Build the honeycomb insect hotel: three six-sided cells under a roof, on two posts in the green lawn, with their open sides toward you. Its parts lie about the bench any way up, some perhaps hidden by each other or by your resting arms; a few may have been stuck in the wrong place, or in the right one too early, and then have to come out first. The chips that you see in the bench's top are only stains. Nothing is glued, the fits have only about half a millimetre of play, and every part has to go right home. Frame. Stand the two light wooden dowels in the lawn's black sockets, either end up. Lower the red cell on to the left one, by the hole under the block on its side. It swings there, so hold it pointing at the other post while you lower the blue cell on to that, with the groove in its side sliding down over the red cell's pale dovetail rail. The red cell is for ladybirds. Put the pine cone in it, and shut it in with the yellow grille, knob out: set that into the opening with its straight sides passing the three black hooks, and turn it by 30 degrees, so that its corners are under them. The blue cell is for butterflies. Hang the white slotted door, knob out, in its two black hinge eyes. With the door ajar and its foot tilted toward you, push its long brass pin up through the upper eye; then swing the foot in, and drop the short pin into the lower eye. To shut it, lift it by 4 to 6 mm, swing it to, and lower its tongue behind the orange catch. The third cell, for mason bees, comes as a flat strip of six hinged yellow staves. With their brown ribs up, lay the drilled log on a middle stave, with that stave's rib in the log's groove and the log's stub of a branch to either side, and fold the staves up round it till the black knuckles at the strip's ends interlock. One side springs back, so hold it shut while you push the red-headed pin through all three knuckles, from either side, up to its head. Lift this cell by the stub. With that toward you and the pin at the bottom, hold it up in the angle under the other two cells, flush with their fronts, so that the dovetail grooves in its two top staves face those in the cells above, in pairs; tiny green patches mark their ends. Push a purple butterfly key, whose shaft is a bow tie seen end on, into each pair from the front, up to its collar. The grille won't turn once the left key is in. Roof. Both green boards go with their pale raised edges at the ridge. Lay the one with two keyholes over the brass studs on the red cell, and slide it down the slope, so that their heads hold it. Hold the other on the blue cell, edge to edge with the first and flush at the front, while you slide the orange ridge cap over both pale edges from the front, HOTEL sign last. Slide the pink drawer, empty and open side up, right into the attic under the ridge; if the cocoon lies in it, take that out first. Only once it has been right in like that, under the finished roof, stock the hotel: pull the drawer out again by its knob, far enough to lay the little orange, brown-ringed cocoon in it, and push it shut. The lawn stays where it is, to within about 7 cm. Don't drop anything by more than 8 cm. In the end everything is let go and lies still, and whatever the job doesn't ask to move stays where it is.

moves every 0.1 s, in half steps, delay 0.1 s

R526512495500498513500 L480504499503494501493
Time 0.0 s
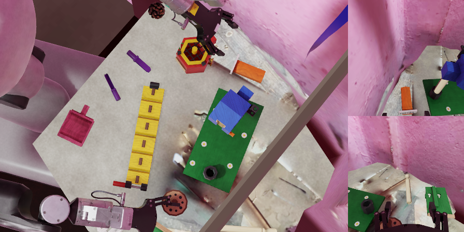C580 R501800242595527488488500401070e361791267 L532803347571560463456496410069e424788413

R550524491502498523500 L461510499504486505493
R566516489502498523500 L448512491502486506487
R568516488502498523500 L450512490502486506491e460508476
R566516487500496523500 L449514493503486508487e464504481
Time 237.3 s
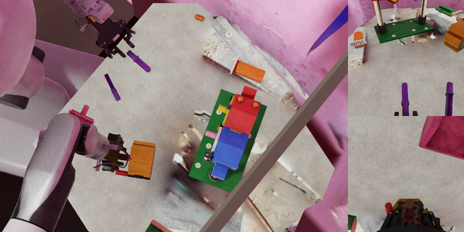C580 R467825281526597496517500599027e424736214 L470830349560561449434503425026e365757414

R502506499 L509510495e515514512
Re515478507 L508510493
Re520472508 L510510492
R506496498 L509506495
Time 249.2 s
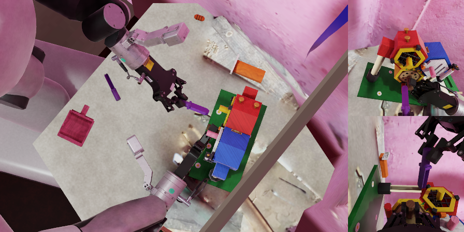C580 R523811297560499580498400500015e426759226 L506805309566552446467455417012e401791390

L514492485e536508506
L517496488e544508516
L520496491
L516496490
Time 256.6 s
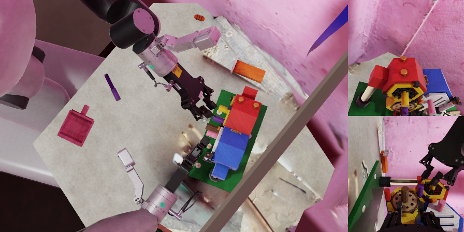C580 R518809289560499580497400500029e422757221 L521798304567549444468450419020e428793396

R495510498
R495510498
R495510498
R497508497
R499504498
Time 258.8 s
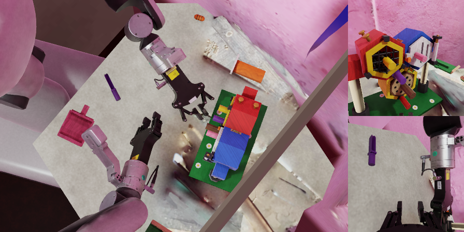C580 R485820305519549585568431525029e418743213 L519819304559527424422498438006e437784418

R453504529492488532500 L537504478502506495500
R453504529492488532500 L543500478e519512464
R474502518496492518500 L526496482e506510475
R476500517497494516500 L511498494
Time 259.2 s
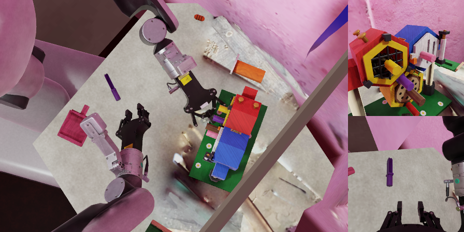C580 R475821310500556583580450534029e423742215 L525821301558526423419502441000e441785414

R470504517497494520500
R471502519496492518500
R487502511497496510500
R491500510499496509500e506508506
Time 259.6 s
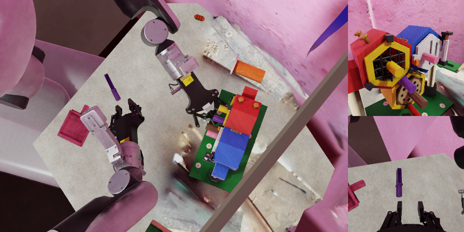C580 R469822313489557581584461538029e426742217 L526821300558526423420502441000e441785413

R486502509498496511500
R487502511498496511500
R487500511499496509500
R488500508498498507500
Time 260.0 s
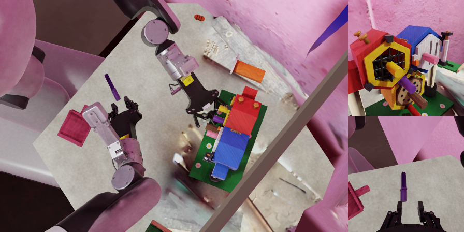C580 R466823314483558580586469541029e427743218 L526821300558526423419502441000e441785412

R488500508499498509500
R488500508499496509500
R494500506
R499500504
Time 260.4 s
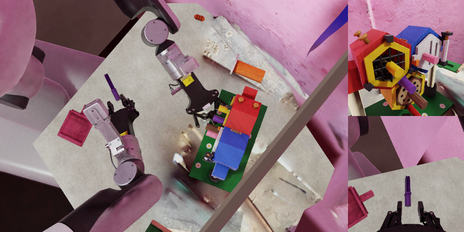C580 R464823316478557579587474543029e429743219 L526821300558526423419502441000e441785412

hold
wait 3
R498512511500500500493 L504498494
R498522518500500500493 L507498491
R493524517501498502495 L508498493499498498500
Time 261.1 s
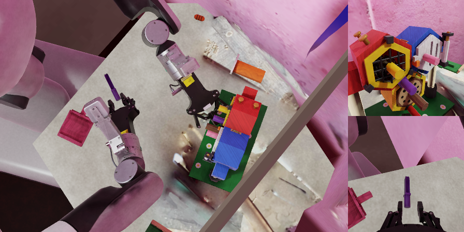C580 R464825317478558579586474543025e430744220 L527820300558526423420502441000e442786412

R495520515 L504500492
R494518513 L499502492
R493516511 L497502492
R496510508 L499502496
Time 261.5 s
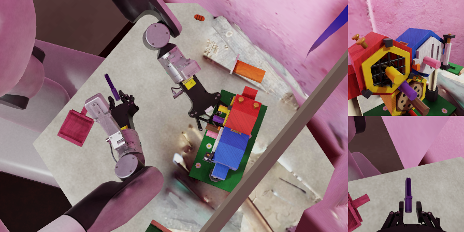C580 R463829320477557579586475544023e431746222 L528820298559525423420503440000e442786410

R498508507 L498502494
R498510507 L497502492
R496508506 L495502493
R497506503500500500493 L495502493
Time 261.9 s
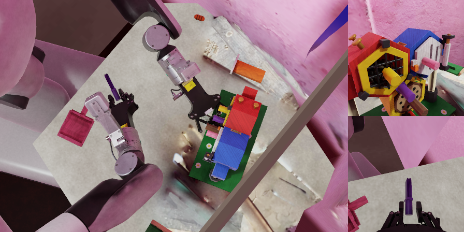C580 R463830321477557579586475544023e432747223 L528820297559525423420503440000e442786409

R499504503500500500493 L495502491
R499504503500500500492 L495502493
R499504503500500500495 L497504497
L497504499
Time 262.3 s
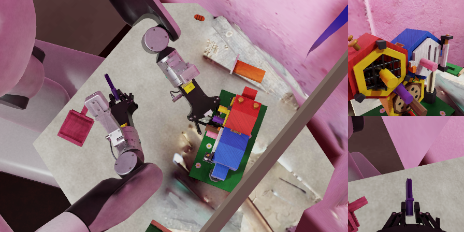C580 R463831322477557579586475544015e432748224 L527820296559525423420503440000e442787409

L497502497
R500502500500500500486 L497502497
R500502500500500500486
R500502500500500500487
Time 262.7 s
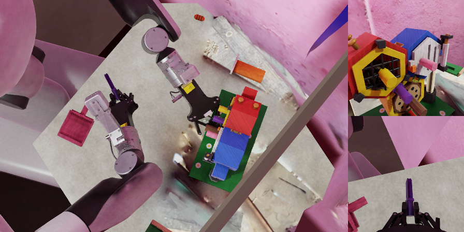C580 R463831322477557579586475544013e432748224 L527820296559525423420503440000e442787409

R500502500500500500487
R500502500500500500487
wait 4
R499474498501502502490
R501446497
R511432494509506507490
R519436493515512512490
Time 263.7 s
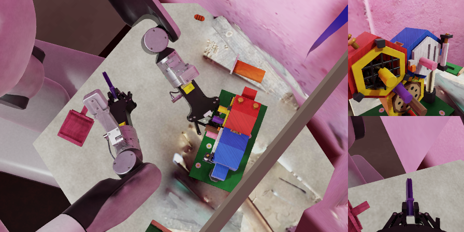C580 R462825322477555580588476542013e431746222 L527820296559525423420503440000e442787408

R521448488517516519490
R521450488521518522490
R522458486523518522490
R521460486523518524490e476520492
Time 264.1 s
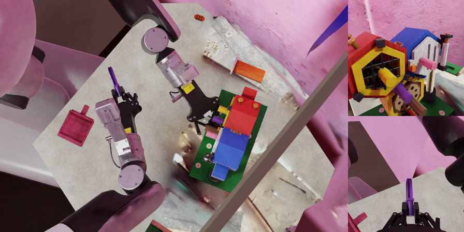C580 R466814320479540589595485529013e428745219 L527820296559525423420503440000e442787408

R521464486521520524490e476522492
R521466486521520524490
R521466486523518524490
R521466486523518524490
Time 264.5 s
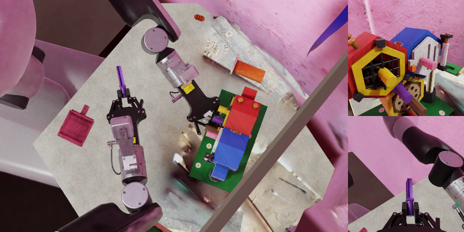C580 R470806318487522597599499514013e423749218 L527820296559525423420503440000e442787408

R519470487523518524490
R519472487521520524490
R519474487521520524490
R519474487523518524490
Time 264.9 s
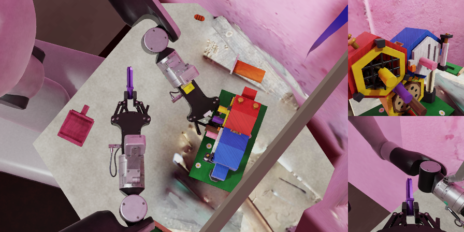C580 R475799315498504600599516501013e420752217 L527820296559525423420503440000e442787408

R519478487523518524490
R519480487521518524490
R518482485521518524490
R517482488523518524490
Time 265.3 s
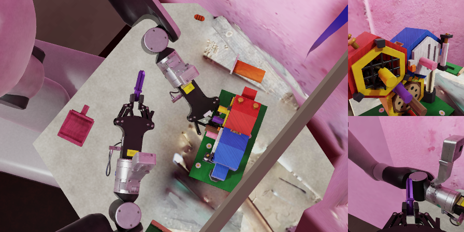C580 R479795313513489599594534492013e416755216 L527820296559525423420503440000e442787408

R517484488523518524490
R517484488523518524490e470524500
R519488487523518524490e469524503
R521492486523520524490
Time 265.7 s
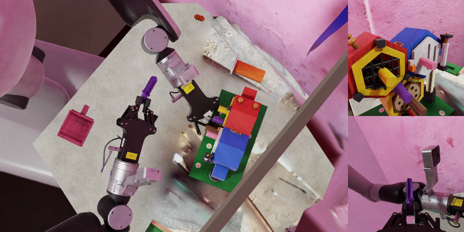C580 R483791310529476593585551487013e411758216 L527820296559525423420503440000e442787408

R519494487523520524490
R518494485523518524490
R519496487521518524490
R519496487521518524490
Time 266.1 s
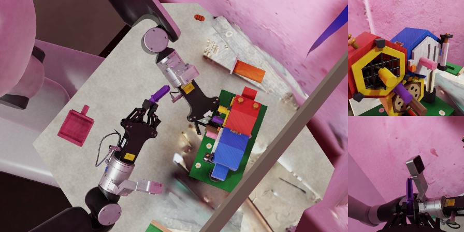C580 R488790308546468583572568486013e407762217 L527820296559525423420503440000e442787408

R519500487524518525490
R519502487524518525490
R517504488523518524490
R519504487523518524490e474524511
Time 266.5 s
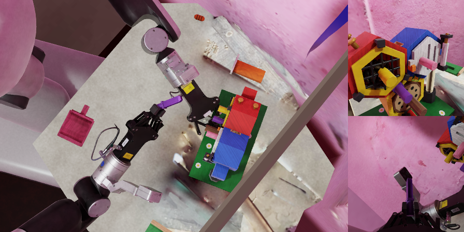C580 R492791305563466570556582489013e403765218 L527820296559525423420503440000e442787408

R519506489523520524490e475524513
R519510487523520524490
R517512490523518524490
R519512489523518524490
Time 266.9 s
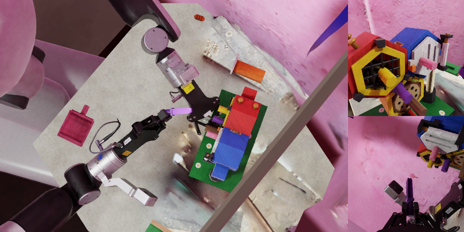C580 R497793302578468554540592497013e399769220 L527820296559525423420503440000e442787408

R517514490523518524490
R519514489523518524490e468532524
R519518489523518524490e462536531
R518522485525520523490
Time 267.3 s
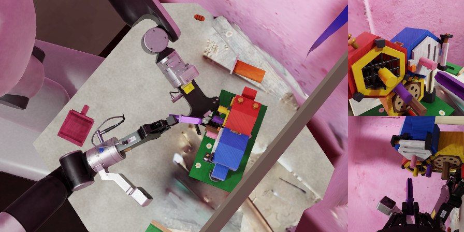C580 R501797299589476539523597508013e395774223 L527820296559525423420503440000e442787408

R519522487523518522490
R518514491517514517490
R514508493512510511490e470526530
R513502493508506506490e466526531
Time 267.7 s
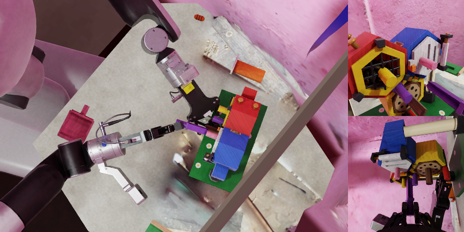C580 R505801297595484526511598519013e392778228 L527820296559525423420503440000e442787408

R511506490506506504490
R514502491
R516500492503502503490e484514521
R517500490e479518524
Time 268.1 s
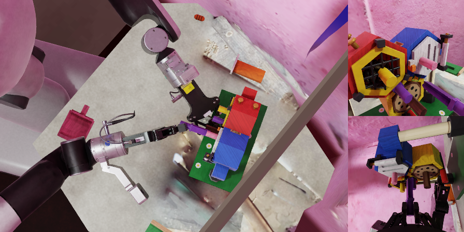C580 R507802296596486523508597522013e388782232 L527820296559525423420503440000e442787408

R509502490503504503490
R504502494
R503496497
R503496497
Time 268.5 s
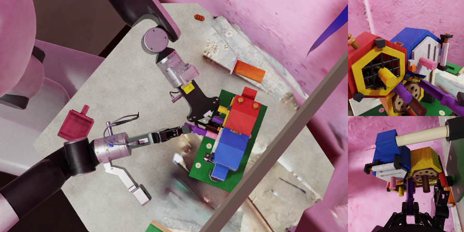C580 R509803295597488522507597523013e386784235 L527820296559525423420503440000e442787408

R503496497
R501496497
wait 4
R504502499501500497490
R508504497
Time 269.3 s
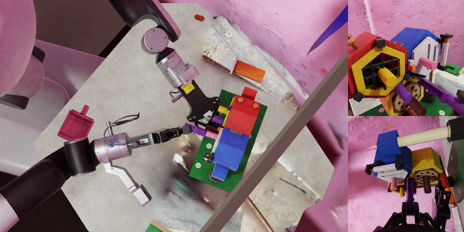C580 R509802295597487522507597524013e386784235 L527820296559525423420503440000e442787408

R509502497501500496490
R508498497e489514523
R504500501e482514526
R500506500
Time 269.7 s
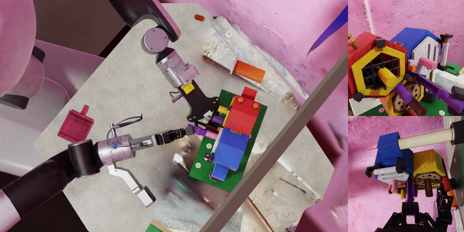C580 R511802294596485522510597523013e385785237 L527820296559525423420503440000e442787408

R498504501
hold
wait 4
R504500499
R508500497499498498490
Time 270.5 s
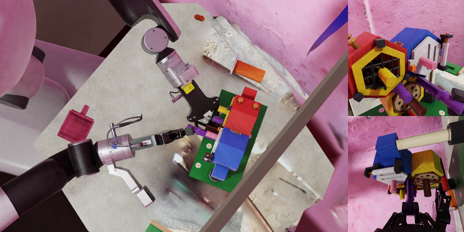C580 R510803294597485522509597524012e384786238 L527820296559525423420503440000e442787408

R509500497
R511496496e498508511
R511496496e495508517
R511500494
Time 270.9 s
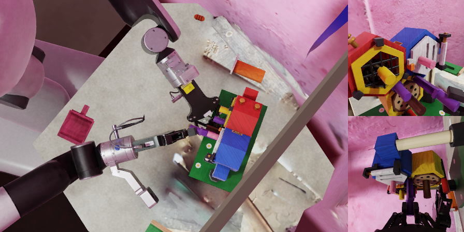C580 R512803294596484523510597524012e385787239 L527820296559525423420503440000e442787408

R500500500
R500500500
hold
hold
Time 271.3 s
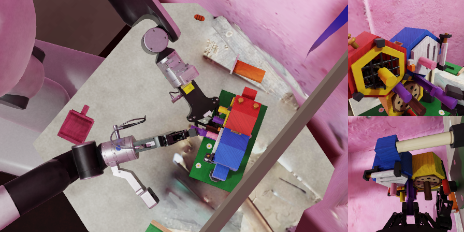C580 R512803293596484522510597524012e384787240 L527820296559525423420503440000e442787408

hold
L500498500
L499498498
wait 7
R499500498
R499500498500498500490
R501500497
R503500497
R505500496e493506511
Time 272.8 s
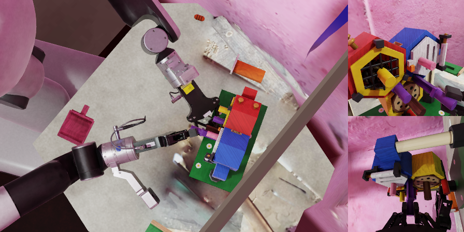C580 R513803293596484523510597524012e384787240 L527820296559525423420503440000e442787408

R507500495e492506513
R507500495
R509500495
R511500496
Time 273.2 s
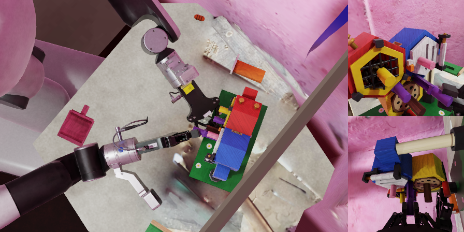C580 R514803293596484523510597524012e384788242 L527820296559525423420503440000e442787408

R513500493
R514500493
R511500494
R511500494e500506511
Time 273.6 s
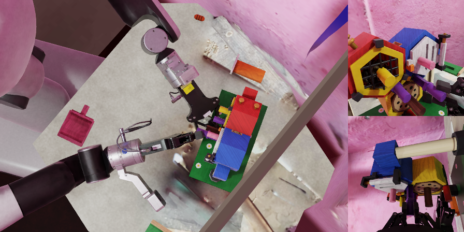C580 R516803292596484523510597524012e385788242 L527820296559525423420503440000e442787408

R513500493e500506513
R509500495
R509500495
R513500493
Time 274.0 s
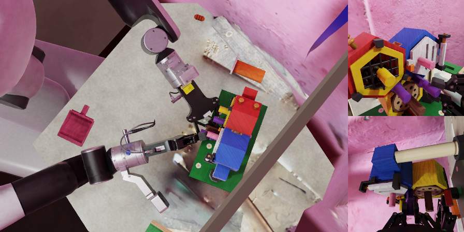C580 R518803291596484523510597524012e386789244 L527820296559525423420503440000e442787408

R511500494
R511500494
R513500493
R511500494
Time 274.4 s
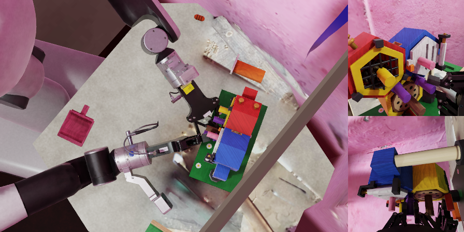C580 R520803290596484523510597524012e387789244 L527820296559525423420503440000e442787408

R511500494
R513500493e502506512
R511500494e500506513
R503500497
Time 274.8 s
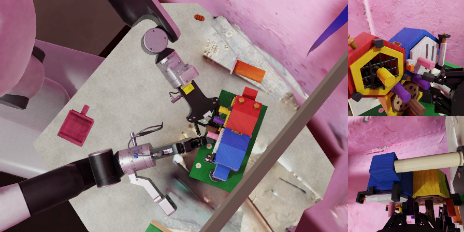C580 R522802290596484524510597524012e389790245 L527820296559525423420503440000e442787408

R500500500
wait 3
R500500500500500500514
R500500500500500500508
R500500500500500500505
